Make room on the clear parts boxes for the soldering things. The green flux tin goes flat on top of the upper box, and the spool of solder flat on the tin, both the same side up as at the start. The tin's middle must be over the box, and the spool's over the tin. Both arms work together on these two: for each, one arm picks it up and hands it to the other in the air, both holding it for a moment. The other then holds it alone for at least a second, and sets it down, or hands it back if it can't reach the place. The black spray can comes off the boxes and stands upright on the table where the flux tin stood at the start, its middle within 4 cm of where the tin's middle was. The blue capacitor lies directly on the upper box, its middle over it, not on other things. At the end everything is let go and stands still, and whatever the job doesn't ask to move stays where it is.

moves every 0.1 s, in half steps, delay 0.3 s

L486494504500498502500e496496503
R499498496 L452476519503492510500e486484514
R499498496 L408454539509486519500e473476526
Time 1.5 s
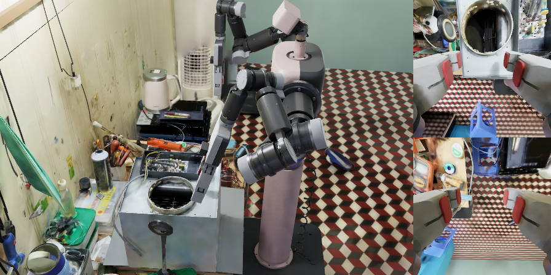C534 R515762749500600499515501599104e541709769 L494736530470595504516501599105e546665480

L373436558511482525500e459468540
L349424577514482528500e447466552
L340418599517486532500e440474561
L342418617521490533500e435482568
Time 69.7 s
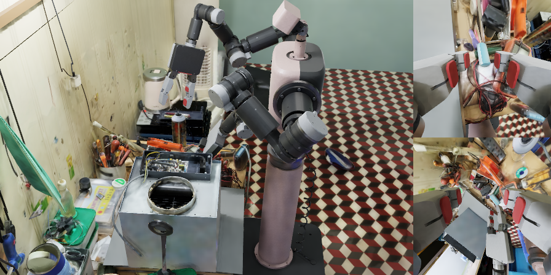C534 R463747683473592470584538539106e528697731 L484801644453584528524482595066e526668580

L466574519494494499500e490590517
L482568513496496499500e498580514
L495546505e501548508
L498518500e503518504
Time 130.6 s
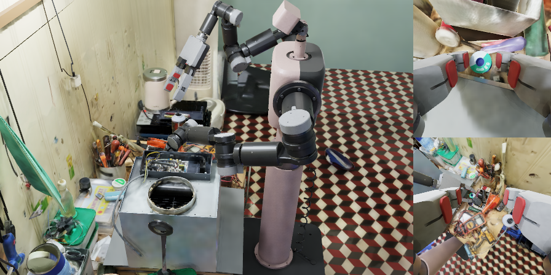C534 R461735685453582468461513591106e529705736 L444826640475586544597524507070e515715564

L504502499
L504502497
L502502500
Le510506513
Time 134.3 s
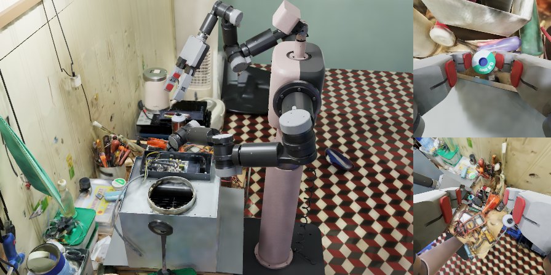C534 R461735685453582468461513591106e529705736 L447826640477587544597522507049e514715561

Le506502511
Le506502511
Le506502511
L500490500
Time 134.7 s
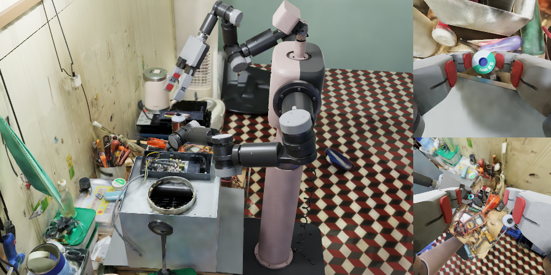C534 R461735685453582468461513591106e529705736 L446826640477587544597523507049e513714560

L500480500
L500474500
L498472498500498500500
L498478498
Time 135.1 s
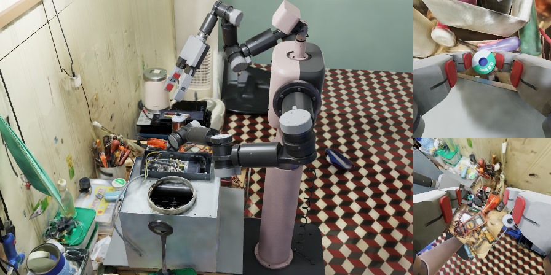C534 R461735685453582468461513591106e529705736 L447824640477587544597522508049e512713559

L498490500
hold
hold
hold
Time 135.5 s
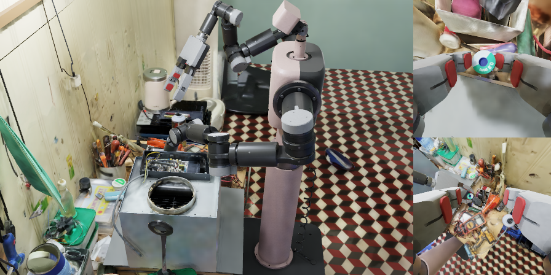C534 R461735685453582468461513591106e529705736 L446820640477587544597522509049e509709556

hold
L500488498500490500500
L497476496502480500500
L496476499502484500500
L495482495500484500500
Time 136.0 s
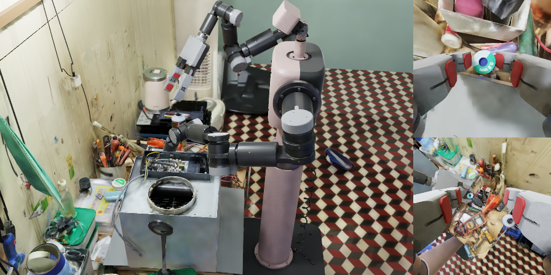C534 R461735685453582468461513591106e529705736 L447819641475587543597521513049e509707555

L497482496500482500500
L497480496500484500500
L495480497502482500500
L497482494502482500500
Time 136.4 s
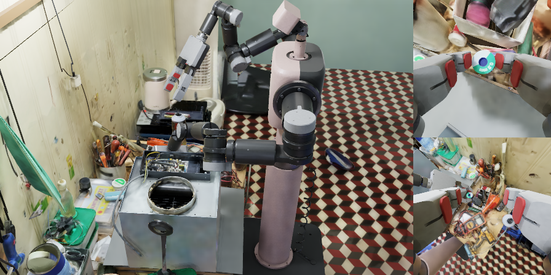C534 R461735685453582468461513591106e529705736 L446815640470587540594520527049e507701552

L497482492500482502500
L495482495500482502500
L495482495502484500500
L497484490502482500500
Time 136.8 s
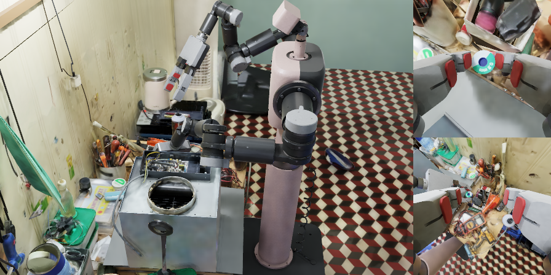C534 R461735685453582468461513591106e529705736 L445810639464586537589519541049e506697552

L496488486502482500500
L496490486502482500500
L496490486502482500500
L498494484502482500500
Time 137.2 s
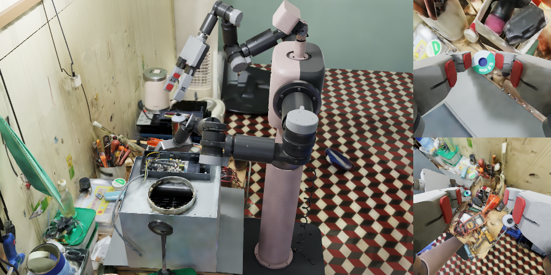C534 R461735685453582468461513591106e529705736 L445808636460586532582519554049e506696551

L495496480500484500500
L496496482500486498500
L496496484502488498500
L496500486502492500500
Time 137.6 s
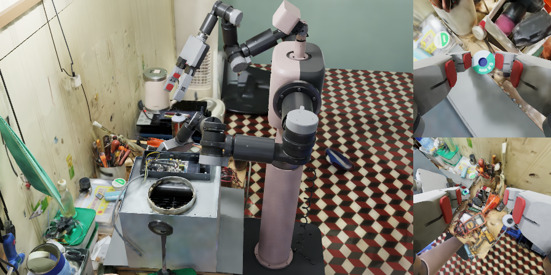C534 R461735685453582468461513591106e529705736 L444806632456586527574518565049e506695551

L498502486500494500500
L498502486500494500500
L497500490
L497500490500496500500
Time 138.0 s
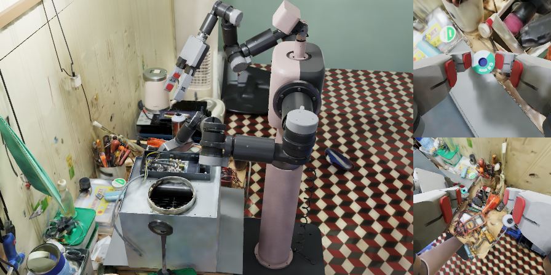C534 R461735685453582468461513591106e529705736 L443806629455586524569517570049e505695550

L499502490500494500500
L499502494
L499502496
L499502494
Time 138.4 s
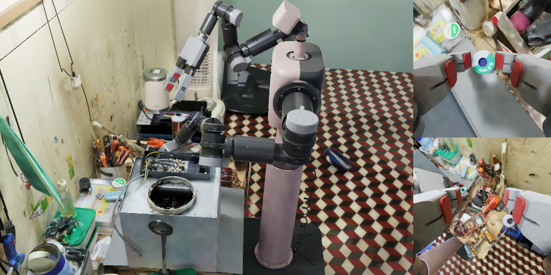C534 R461735685453582468461513591106e529705736 L442806627454586523567517573049e505695549

L499504494
L497504496502498500500
L497504496
L499502494
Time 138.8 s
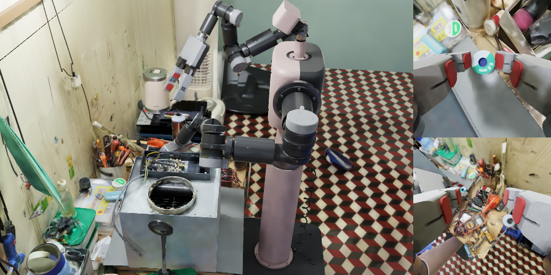C534 R461735685453582468461513591106e529705736 L442806625454586522566517573049e505696548

L499502496
L499502496
L499502496
L500504498
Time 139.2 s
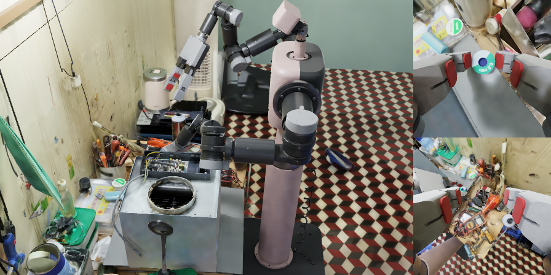C534 R461735685453582468461513591106e529705736 L442807624453586523566516574049e505696547

L500504498
L500504498
L500504500
L500504498
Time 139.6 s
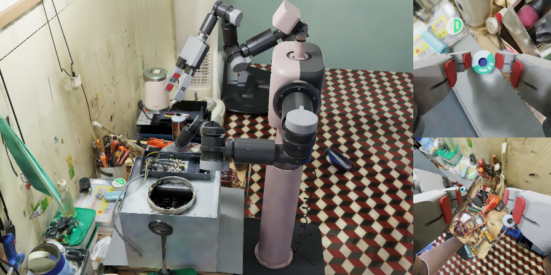C534 R461735685453582468461513591106e529705736 L441807624453586523566516574049e505697546

L500504498
hold
hold
hold
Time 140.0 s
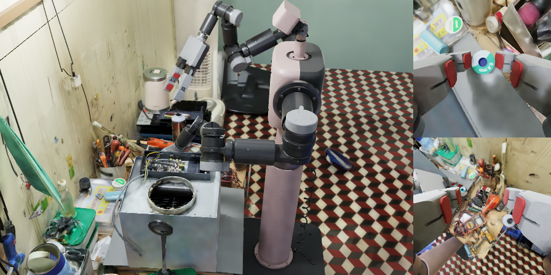C534 R461735685453582468461513591106e529705736 L442808623454586523566516574049e505697546

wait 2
L500504500
L500506500
hold
L500502500
L500504500
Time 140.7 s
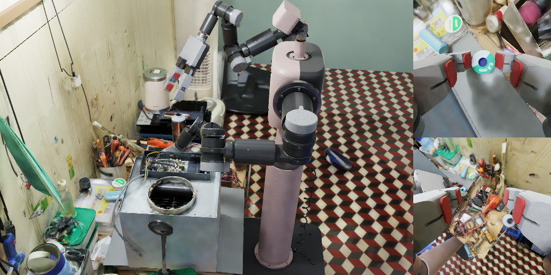C534 R461735685453582468461513591106e529705736 L442809623454586523566516574049e505698546

hold
hold
hold
hold
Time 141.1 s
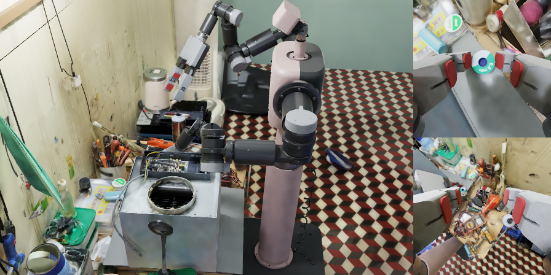C534 R461735685453582468461513591106e529705736 L441810623453585523566516574049e505698546

L500502500
L500504500
hold
hold
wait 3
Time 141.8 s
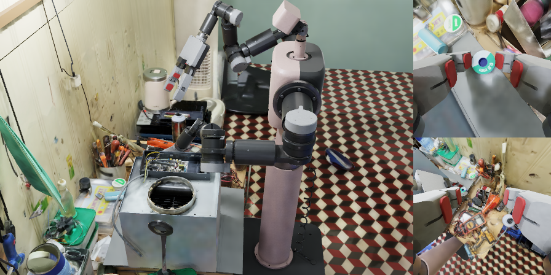C534 R461735685453582468461513591106e529705736 L441810623453585523566516574049e505699546

L500500500500498500540
L500498500500498500540
L500496500500500500514
L498496500
L498494500
L500492500
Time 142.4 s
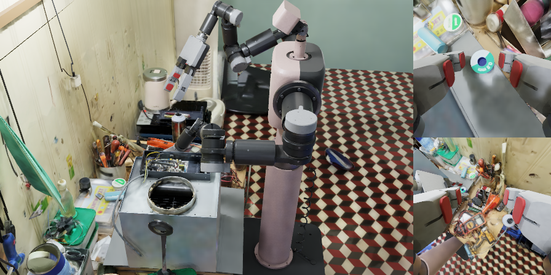C534 R461735685453582468461513591106e529705736 L442810623453586523565516574086e505699546

L504484497
L507476495
L506478497
L508480497
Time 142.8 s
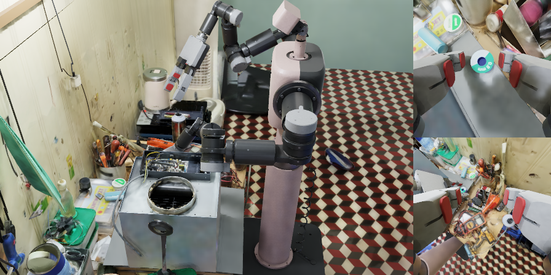C534 R461735685453582468461513591106e529705736 L442809623454586523566516574086e505697546

L509476495
L509474495
L510476497
L504486497
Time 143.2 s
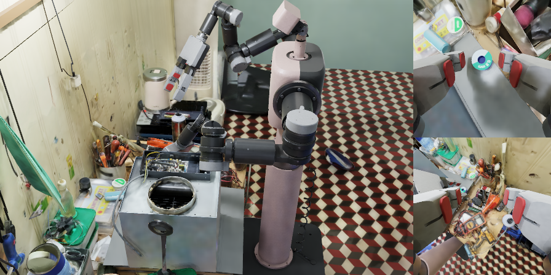C534 R461735685453582468461513591106e529705736 L444804622454586523566516574086e504695544

L500496500
hold
hold
L500500498e501500504
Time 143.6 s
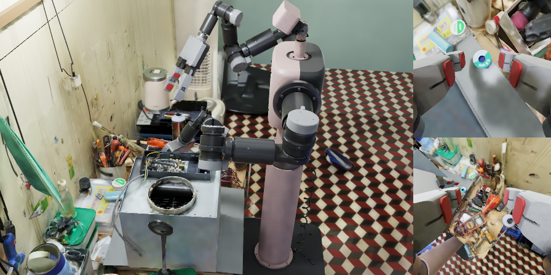C534 R461735685453582468461513591106e529705736 L445801622454586523566516574086e504693542

L501502494498494502500e501500506
L503504490499490504500e501502510
L505504489501490504500e501502508
L504504487501486506500e501504510
L505502489503484510500e502506514
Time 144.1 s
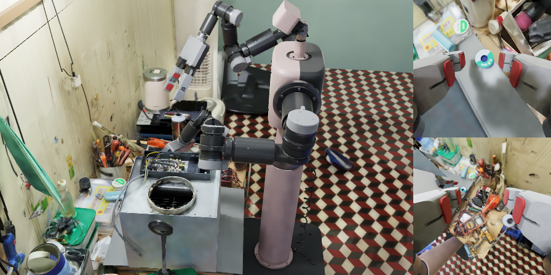C534 R461735685453582468461513591106e529705736 L445801620451585520562517577086e504693543

L507498493505484509500e502506514
L508496497507484509500e502506516
L506492503510486511500e502506516
L507488507510486511500e502506516
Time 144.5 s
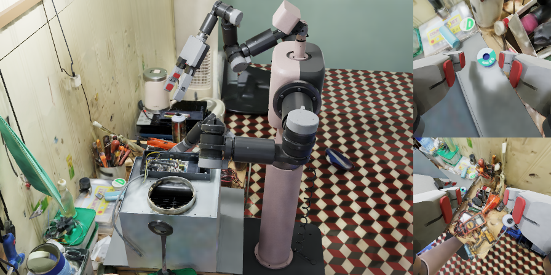C534 R461735685453582468461513591106e529705736 L446801618444581516550518584086e504694545

L509486509512488511500e502506516
L510486513514490510500e501504510
L508488511513492506500e501504508
L510492511509496505500e501502506
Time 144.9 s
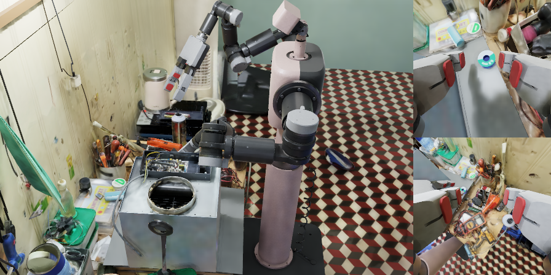C534 R461735685453582468461513591106e529705736 L448798619436575516539514591087e505695548

L505494505505496503500e501502506
Le500500502
hold
hold
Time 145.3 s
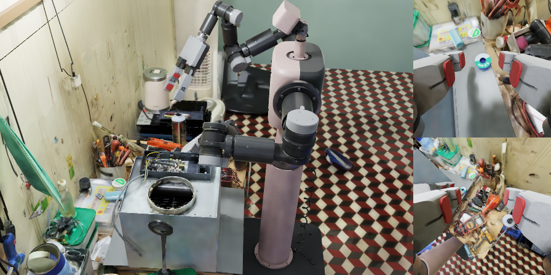C534 R461735685453582468461513591106e529705736 L449796621432571518534510593087e505695550

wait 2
L500506498502498500500e500502502
L501520494502490502500e505508520
L500532488503482504500e512516545
L502536488505478505500e520520558
L501530492508474511500e528524569
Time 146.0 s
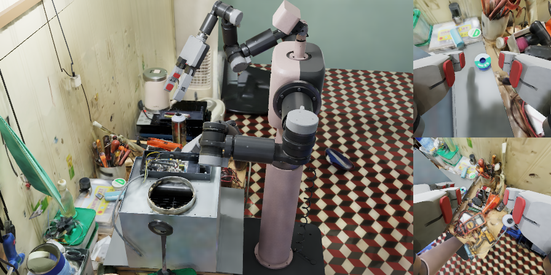C534 R461735685453582468461513591106e529705736 L449798620431570516530508595087e506697553

L502520500512476516500e536526574
L503508508515480518500e537524566
L500496514514484516500e538522555
L500492518512488514500e532516544
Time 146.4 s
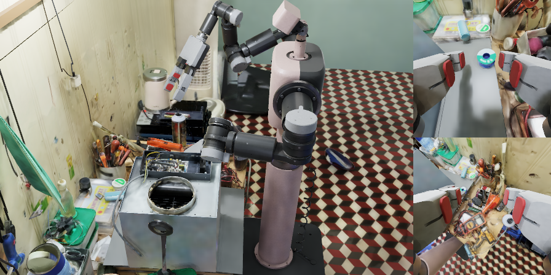C534 R461735685453582468461513591106e529705736 L449804619423564507511502599087e511701566

L502492514507494509500e522510527
L503498508e507502509
hold
hold
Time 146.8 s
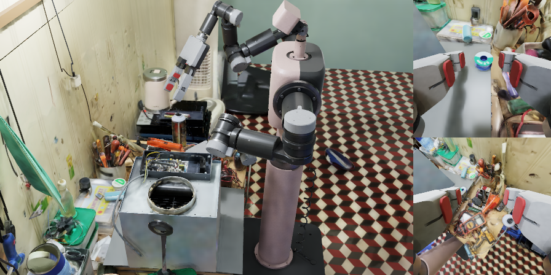C534 R461735685453582468461513591106e529705736 L449803622417555505502494600087e517705575

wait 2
L494506499
L488512500
L488514500e495532478
L490512499e492538473
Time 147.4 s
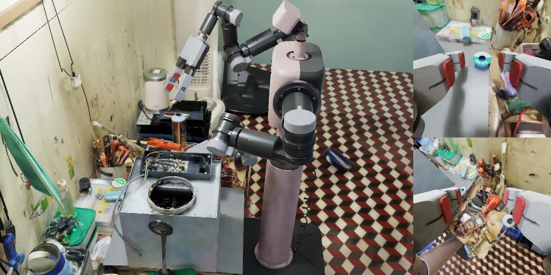C534 R461735685453582468461513591106e529705736 L448803621416554505501494600087e518706575

L492514497502498498500
L492512499
L492508501e500528482
L494508501e501534478
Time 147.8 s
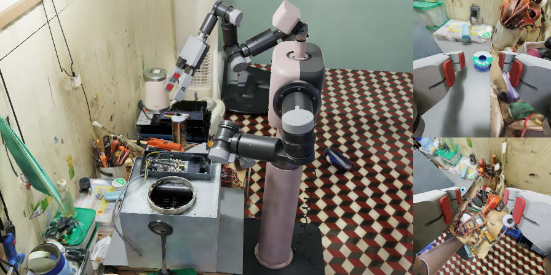C534 R461735685453582468461513591106e529705736 L446806621416555504501494600087e518711572

L496510499
L498506498
L496504501
L494506501e504522487
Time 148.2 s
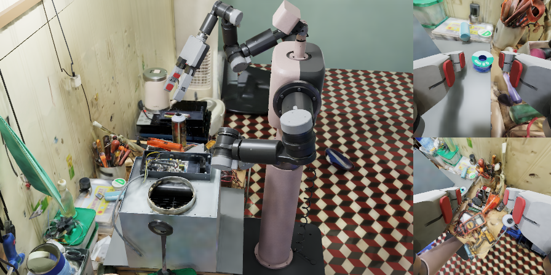C534 R461735685453582468461513591106e529705736 L444808621416555504501494600087e517715570

L496504499e504526485
L498508498
L496504501
L496502501
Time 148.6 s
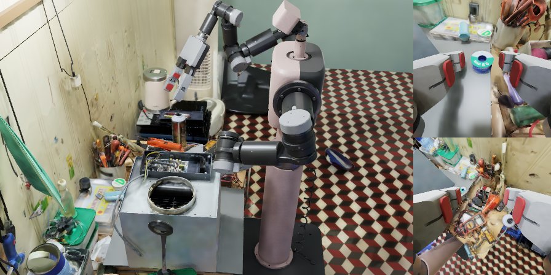C534 R461735685453582468461513591106e529705736 L444809622417555505502494600087e518717568

L498504500
L498504500e503514494
L496504501e505516491
L498504498
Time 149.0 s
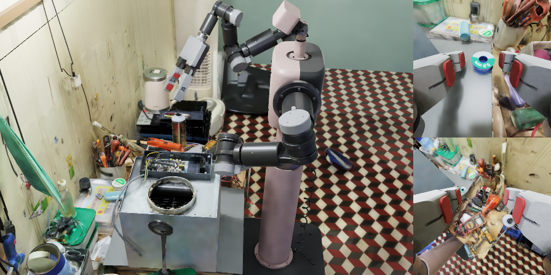C534 R461735685453582468461513591106e529705736 L442809621416555504501493600087e518719567

L498504500
hold
L498502500
L496502501
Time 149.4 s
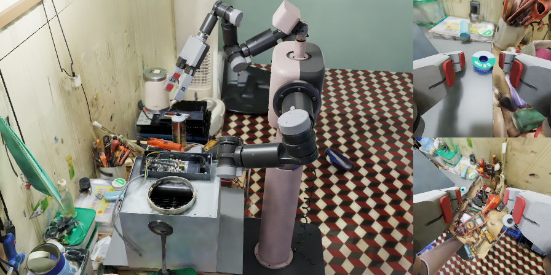C534 R461735685453582468461513591106e529705736 L442810621416555504501493600087e518721567

L496502501
L496502501
hold
hold
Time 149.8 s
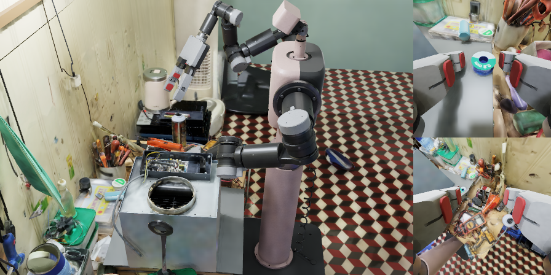C534 R461735685453582468461513591106e529705736 L441810621416555504501493600087e519721567

hold
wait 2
L502502502500500500460
L503502504500500500460
L502504502
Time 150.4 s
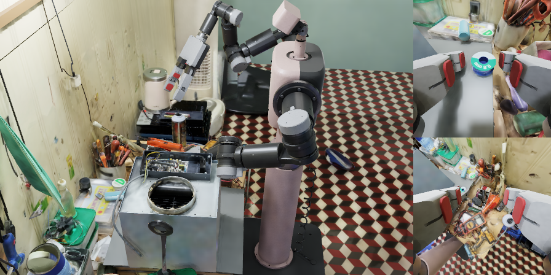C534 R461735685453582468461513591106e529705736 L440810621416555504501493600087e519721567

hold
hold
hold
hold
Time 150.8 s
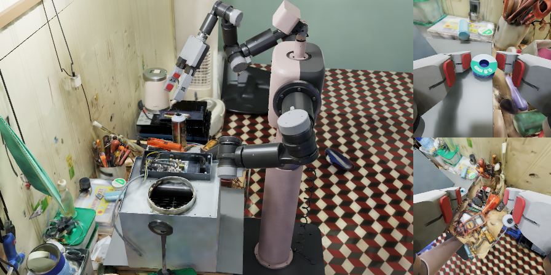C534 R461735685453582468461513591106e529705736 L441811622416555504501494600052e519721567

hold
hold
hold
hold
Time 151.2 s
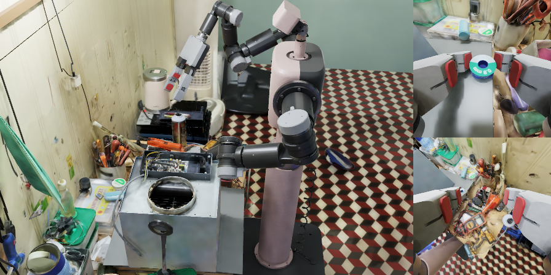C534 R461735685453582468461513591106e529705736 L441811622416555504501494600049e519721567

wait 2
L500494500
L500488500
L504482501
L506476501
L508474501
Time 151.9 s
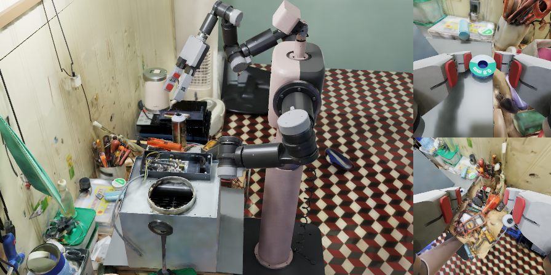C534 R461735685453582468461513591106e529705736 L442811622417555505501494600048e519721567

L504486499
L500496500
hold
hold
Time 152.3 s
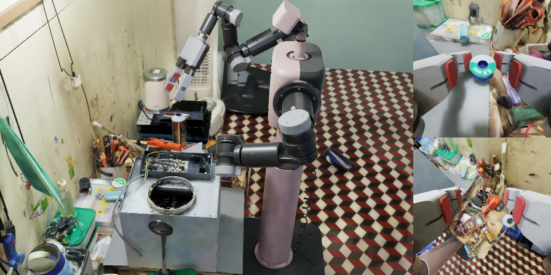C534 R461735685453582468461513591106e529705736 L443806623417555505501493600048e517719566

hold
L500504500
L498508500
L498508500
L500508500
L500508500
L498506500
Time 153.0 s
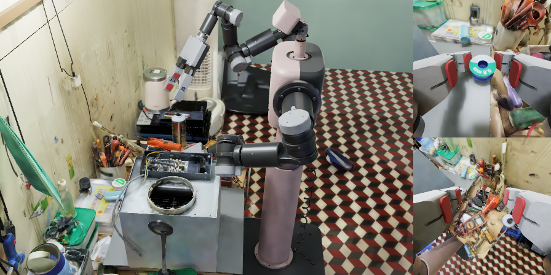C534 R461735685453582468461513591106e529705736 L442807622416555504501494600048e517719566

L498506500
L500506500
L500504500
L500504500
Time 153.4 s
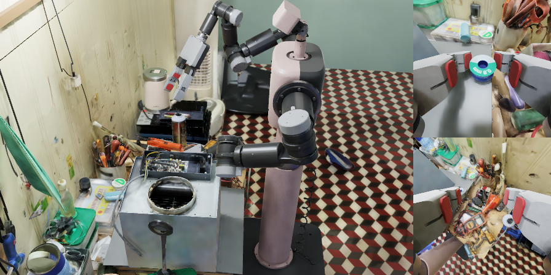C534 R461735685453582468461513591106e529705736 L442808621416555504501494600048e518720566

L500506500
L498504500
L500504500
L500504500e505514495
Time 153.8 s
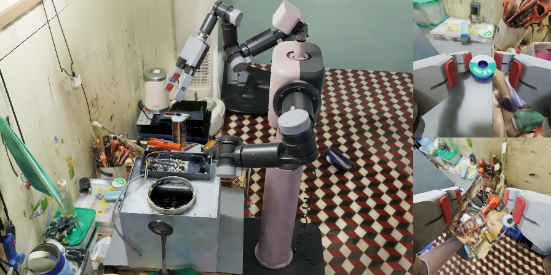C534 R461735685453582468461513591106e529705736 L442809621416555504501494600048e518721567

L500504500e505514495
L502506502
L498506500
L498504500
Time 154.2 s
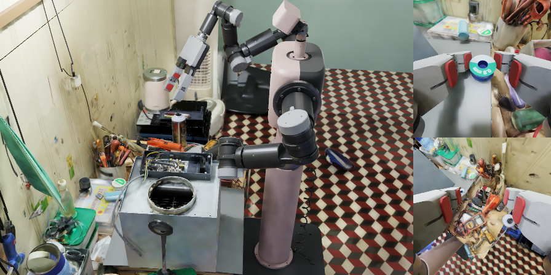C534 R461735685453582468461513591106e529705736 L442810623417555505502493600048e519722566

hold
hold
hold
hold
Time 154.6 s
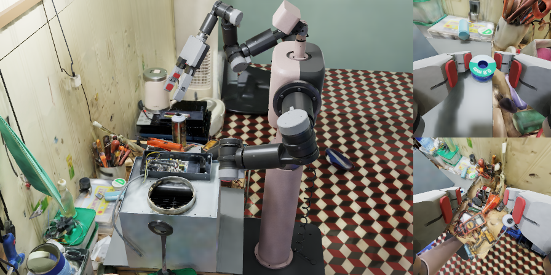C534 R461735685453582468461513591106e529705736 L441811622416555504501494600048e519723566

L500500500500500500524
L500500500500500500524
L500500500502500500508
hold
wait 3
